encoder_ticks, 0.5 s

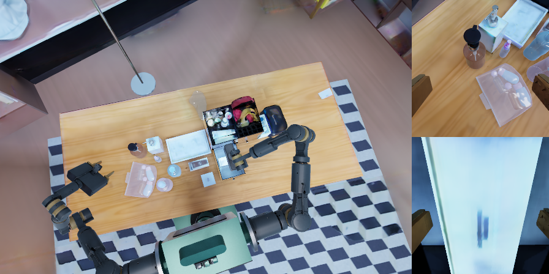R joints 8 68 133 115 77 -47 6, 345 -259 68, -1 0 -100, -100 3 1, 72. L joints -142 -60 106 -123 -74 109 -6, 472 353 341, 36 -53 -77, -82 -57 0, 72. Camera 227 -75 1475, 21 -7 -98, -31 -95 0
2143,2822,3561,3353,2929,1511,2119,72,431,1361,3257,651,1206,3289,1981,72

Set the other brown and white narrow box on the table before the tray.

2136,2825,3554,3350,2916,1518,2134,58,433,1364,3252,650,1206,3288,1982,72
